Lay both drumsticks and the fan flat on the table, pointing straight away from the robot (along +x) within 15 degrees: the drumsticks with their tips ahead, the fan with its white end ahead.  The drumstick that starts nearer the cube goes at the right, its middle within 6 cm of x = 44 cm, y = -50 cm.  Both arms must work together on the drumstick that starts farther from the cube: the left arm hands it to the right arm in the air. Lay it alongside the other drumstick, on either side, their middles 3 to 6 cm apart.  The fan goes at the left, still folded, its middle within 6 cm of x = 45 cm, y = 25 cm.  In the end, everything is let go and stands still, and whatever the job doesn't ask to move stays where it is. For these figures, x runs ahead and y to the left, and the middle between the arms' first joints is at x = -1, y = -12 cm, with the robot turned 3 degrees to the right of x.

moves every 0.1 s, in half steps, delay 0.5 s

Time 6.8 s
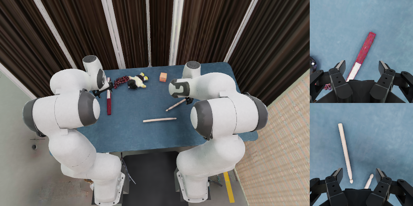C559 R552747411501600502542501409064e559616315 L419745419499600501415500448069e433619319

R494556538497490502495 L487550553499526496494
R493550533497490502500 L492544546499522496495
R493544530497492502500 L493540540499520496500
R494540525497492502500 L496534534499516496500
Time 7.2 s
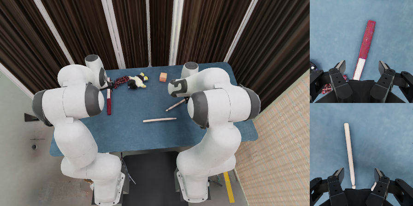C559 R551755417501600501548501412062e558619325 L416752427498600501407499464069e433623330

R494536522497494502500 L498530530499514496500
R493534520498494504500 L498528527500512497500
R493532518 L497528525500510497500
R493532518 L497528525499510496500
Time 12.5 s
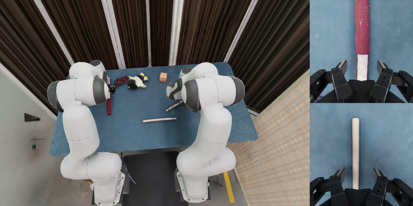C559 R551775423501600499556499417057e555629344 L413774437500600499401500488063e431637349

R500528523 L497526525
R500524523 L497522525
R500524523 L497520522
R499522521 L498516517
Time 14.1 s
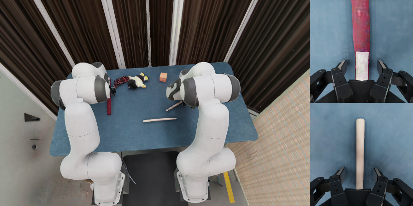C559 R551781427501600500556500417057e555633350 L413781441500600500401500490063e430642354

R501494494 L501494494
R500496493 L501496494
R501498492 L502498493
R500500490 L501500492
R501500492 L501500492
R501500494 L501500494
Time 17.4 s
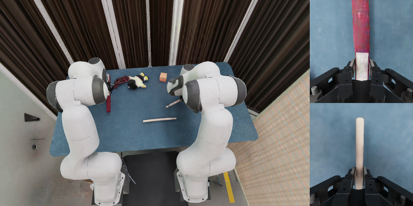C559 R552768427500600500550500413014e556627342 L414769441501600501401501489028e430636348

R521498481500544497490 L452504418501504504490
R519496483500540497490 L456504430504504505490
R519496483500542497490 L456504426504504505490
R521498481502544499490 L453502423504504505490
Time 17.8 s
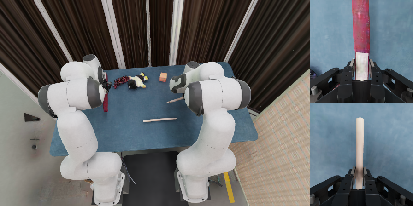C559 R556764426499600500532500405014e557625338 L411760434502600500401502488028e429629339

R518500481502540499490 L458500432502502506490
R520500480500542497490 L456508430502502506490
R521502481500544497490 L455516428504502505490
R518502484502540499490 L461518439504504505490
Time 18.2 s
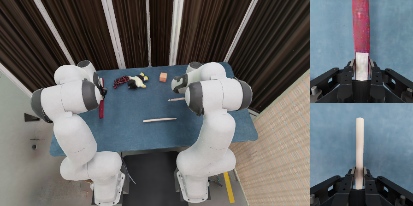C559 R559764425499600500515500401014e558624337 L405761422502600499401502489028e428626334

R519502483502544499490 L465536448
R524502482502548499490 L470552460
R528502481502554496490 L479560479
R529502482502558496490 L484566492
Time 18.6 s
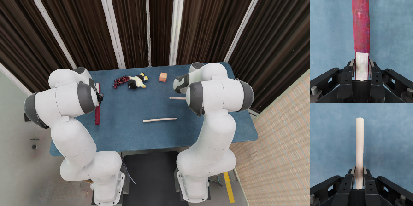C559 R563763423499600499495499400014e558624336 L400763411502600499401502489028e427623329

R529502482503558498490 L486566505e469532552
R529502482503558498490 L489564516e466534554
R529502482503558498490 L488554517
R529502482503560498490 L483546518
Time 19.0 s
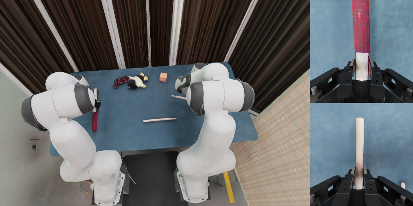C559 R566764422499600499475499403014e559624336 L396768402501600500401501490028e425623327

R529502482503560498490 L485534519
R529502482503560498490 L487526523
R529504482505558496490 L487520525
R529504485505558496490 L485516524e475516519
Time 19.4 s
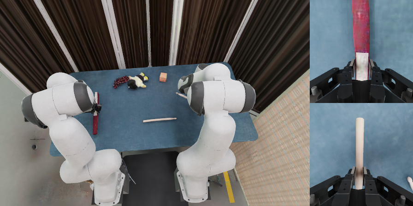C559 R571764420499600498449498414014e559623335 L396775400501600500400501490028e423625331

R528508484505558496490 L485516524500500503527e473516518
R528510484503560498490 L484516522500498503527
R529516485502560496490 L486516521501498502527
R531522484502558496490 L492516516500498500519
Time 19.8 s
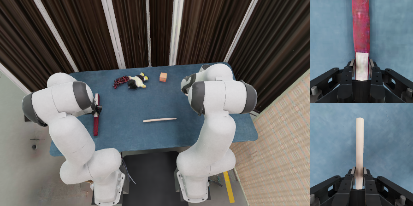C559 R576764419499600498427498432014e560623335 L396778399501600500400501490028e421626333

R530542487502558496490 L499496511500500500507
R531560488502556496490 L502474503
R527570492501542494490 L503440500
R522574496500528493490 L502410493
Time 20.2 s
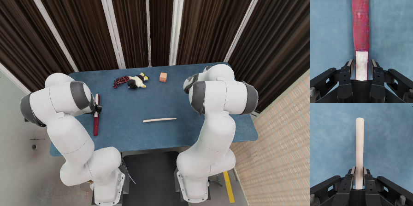C559 R581765417499600499411498455014e561623335 L395778400500600500400500491042e419627333

R518570501500518493490 L505388486497498500500
R514560505500512493490 L533388480498488501500
R510550507501508494490 L562398473498480501500
R510542510501506494490 L583418467498476501500
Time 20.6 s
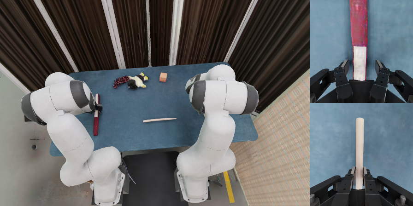C559 R584768415497600500402497480014e561624336 L394780403500600501400500491055e418628334

R511534511502506493490 L601446458497472500500
R513528513502504493490 L607468453497470500500
R513526513501504494490 L608482450497468500500
R511524511502504496490 L579484455497476500500
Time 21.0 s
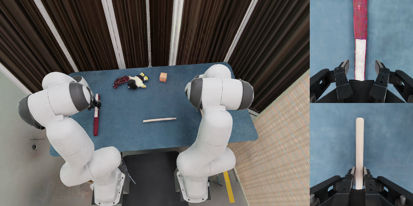C559 R585775413498600499401497487014e560627341 L395769406500600501401500487055e421624329

R511522511502504496490 L576484457500476500500
R511522511501504494490 L578482460501474502500
R511522511501504494490 L590482459501470502500
R510520510 L572480462501478502500
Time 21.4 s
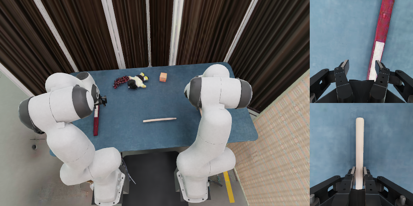C559 R585777413498600499401498488014e560628343 L408764406500600501404500472055e426621323

R507516510500504497526 L574480461502476503500
R503508508500502497526 L576482462502474503500
R501502504500502500526 L585484460502468503500
R498496501500500500516 L566482462502478503500
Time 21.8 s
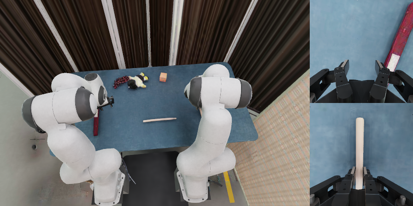C559 R585778413498600500401498489014e560628344 L420765404501600499409500459055e429620322

R499494498 L566482462502478503500
R498494497 L569482462502474503500
R499494496 L578484460502470503500
R499494496 L560484464502478503500
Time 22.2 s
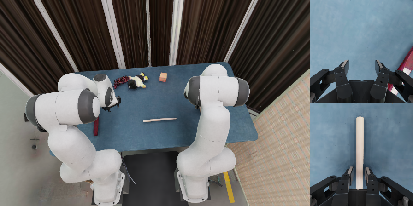C559 R587781415500600500401500490031e560630346 L432765403501600499416500446055e432620322

R499484496 L563484464502478503500
R499472496 L563486464502474503500
R499462496 L575488463502470503500
R499464496 L557488466502478503500
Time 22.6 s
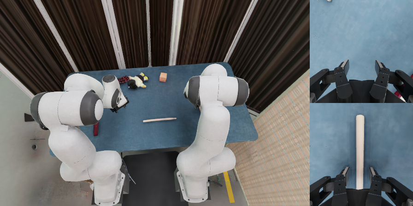C559 R587781415500600500401500490040e560630347 L444766401501600499424500435055e435620322

R496440498498500504500 L561492468502478503500
R492420499497498510500 L564494471502474503500
R488402504497498512500 L575496473501470502500
R491416502497498510500 L559496475501478502500
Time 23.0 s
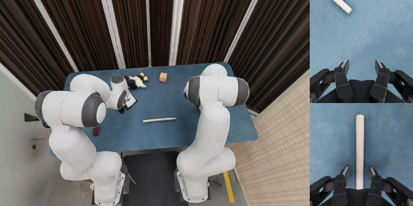C559 R587780415500600500400500490040e560630346 L456766400501600499434500425055e438620322

R488426507498496517505 L564498479501478502500
R484440512497496522505 L568502483500474503500
R480446520496496531505 L581504484498470501500
R482460519497496525500 L563506487498478501500
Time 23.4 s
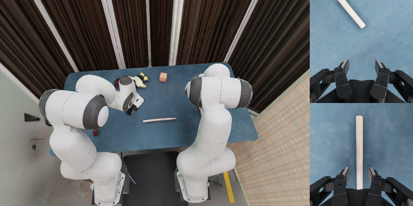C559 R586774417497600500400497491040e561628342 L467765397500600500445500416055e440620321

R481462525499494528500 L567506486498478501500
R476466528499494531500 L570508486497474502500
R470464533498494537500 L580506486497470502500
R481476527499494528500 L562504485497478502500
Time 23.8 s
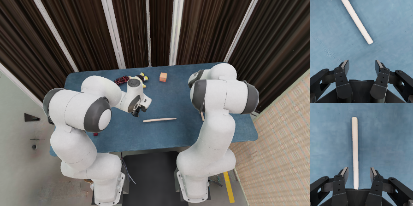C559 R584763419489599499401489492045e562624336 L477765395500600501458501409055e443620321

R483480533499494528507 L566504484497478502500
R481484537499496531507 L566504484497474502500
R476482541498496534507 L576504484496470505500
R484488538501494527500 L559504485496478505500
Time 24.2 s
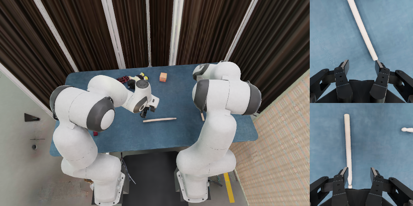C559 R581757422475597497403475493046e564624336 L489766394501600501471502404055e446621324

R487490535499494526500 L555504486496480505500
R486490534499494526500 L547504489496482505500
R484488532499494526500 L541502491496482505500
R488490530503494523500 L535502493496484505500
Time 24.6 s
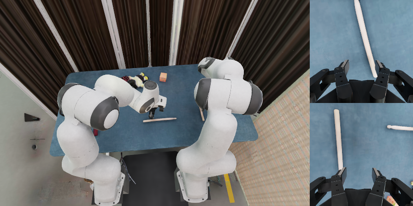C559 R578752426461592496408461494053e566625338 L501767393502600502485502401055e449623327

R489492526503496520500 L530500492499486506500
R491494522502496516500 L521500494499490506500
R492494519501496514505 L515498493499492506500
R491494517503494513505 L510498493498492507500
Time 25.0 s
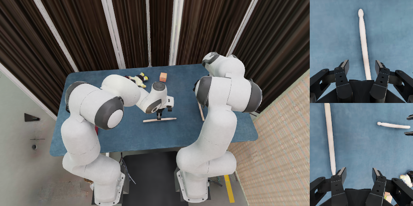C559 R576749430451587495413450494053e568627341 L511768392502600501496501400055e453625329

R491494517503496513500 L508496494498494507500
R492496516503496513500 L510496493499494506500
R495496516503496513500 L510496493499494506500
R495498514504496512500 L504498492499496506500
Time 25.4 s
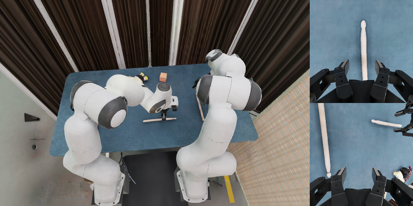C559 R574747433444583494418444495054e569629344 L518768391502600501504501400055e455627331

R497500512504496509500 L500496493499498506500
R497502510505496506500 L494496495499500506500
R498500507505494506500 L491496495499502506500
R498500507505494506500 L491494495499502506500
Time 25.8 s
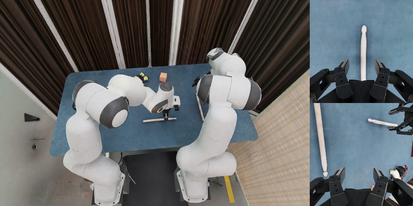C559 R573746434440580493420440495058e570630346 L521768391502600500509500400055e457628331

R498500507505496506500 L491494495499502506500
R500502507504498505500 L494494495
R501502504 L495494496
L495492496
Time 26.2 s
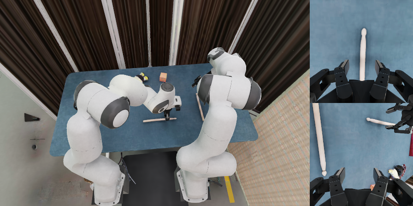C559 R573746435439579493421439495058e570631346 L522769391502600500510500401055e457628332

L496492498
L496492498
L496492498
L496492498
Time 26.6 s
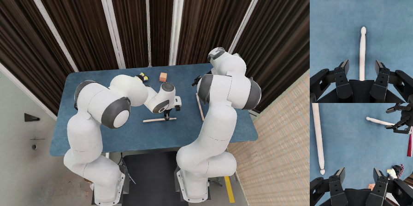C559 R573746435438578494422437493058e571631347 L521769390501600500510500400055e458628331

L496494498
L496496498
L496498498
L496500495
L496502495
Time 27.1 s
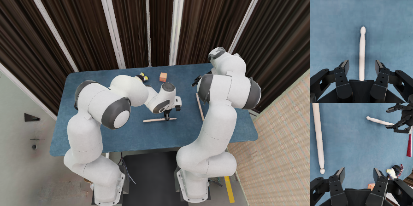C559 R573746436437578494423437492058e571632347 L521769390500600500510500400055e458628331

L496502495
L496502495
hold
hold
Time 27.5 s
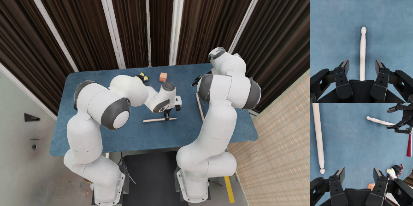C559 R573746436437578494423437492058e571632347 L521768391500600500509500400055e458628331

hold
hold
hold
hold
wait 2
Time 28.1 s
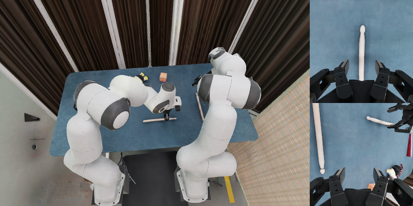C559 R573746436437578494423437492058e571632347 L520768390499600500509500400055e458627330

L501512502
L502524503
L504538502
L505550504
L510556503
L512558503
L514554505
L515546506
L516540508498498501500
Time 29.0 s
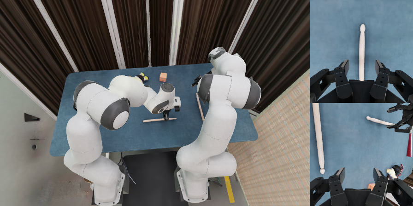C559 R573746436437578494423437492058e571632347 L520769390500600501509501400055e458628331

L516538511
L517538512
L520538513
L520534513
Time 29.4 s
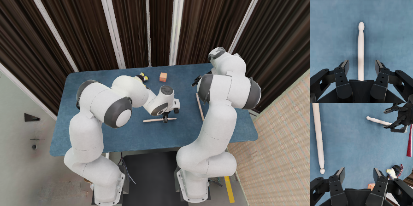C559 R573746436437578494423437492058e571632347 L519774389500600500508501400055e459629333

L521530514
L519526515
L519524515
L519524515
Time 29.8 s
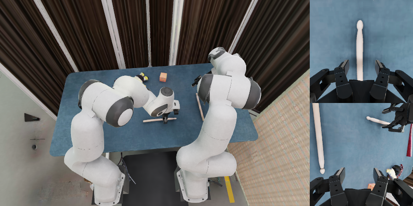C559 R573746436437578494423437492058e571632347 L519776389499600500507500400055e460630334

L519524515
L518522514
L513518510
L506512505
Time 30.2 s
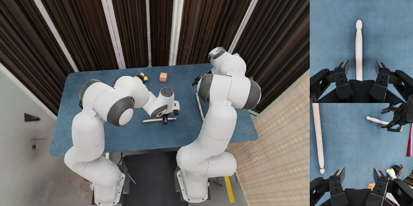C559 R573746436437578494423437492058e571632347 L519778388499600500507500400055e461631335

L501504502
L497496500
L496492498
L498490497
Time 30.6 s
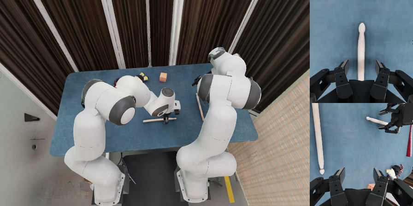C559 R573746435437578494423437492058e571632347 L521780390499600500509500400055e462633337

L498490497
L496490498
L496490498
L496492498
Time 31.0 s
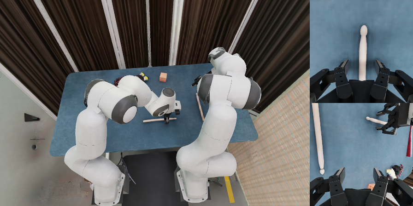C559 R573746435437578494423437493058e571632347 L522782391499600500509500400055e463635339

L496492498
L496494495
L495496494
L494498492
L494500492
L494500492
L496500495
hold
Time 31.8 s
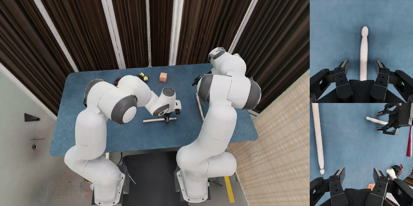C559 R573746435437578494423437493058e571632347 L522781391500600500509500400055e463634338

hold
hold
hold
L500500500500500500460
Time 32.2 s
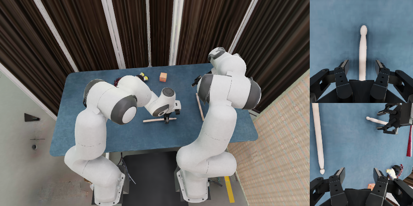C559 R573746435437578494423437493058e571632347 L521781391499600500509500400055e463634338

L500500500500500500460
L500500500500500500460
L500500500500500500463
L500500500500500500478
L500500500500500500486
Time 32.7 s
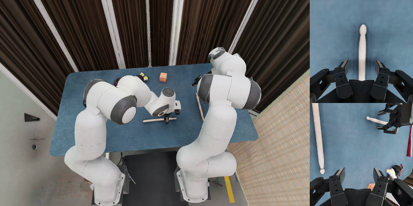C559 R573746435437578494423437493058e571632347 L521781390499600500509500400054e463634338

L500502500500500500486
L500500500500500500486
hold
hold
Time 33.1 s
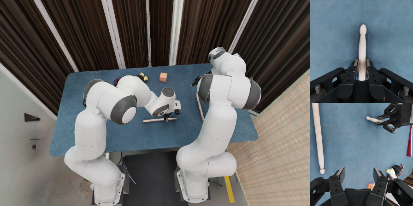C559 R573746435437578494423437493058e571632347 L521780390499600500509500400015e463634337

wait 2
L500486500
L500470500
L501440504499496498490
L501416504499490496490
L502408503499488496490
L503416510498476491490
L502428516496464488490
L504450522495454484490
L505466526494450482490
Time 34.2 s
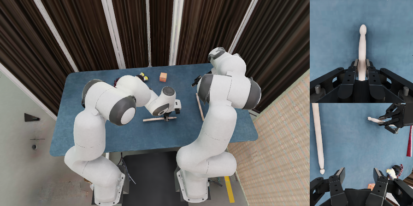C559 R573746435437578494423437493058e571632347 L521777391499600501510501400014e462632336

L509480528494448482490
L512486531493448480490
L518488537493448480490
L519488541493448480490
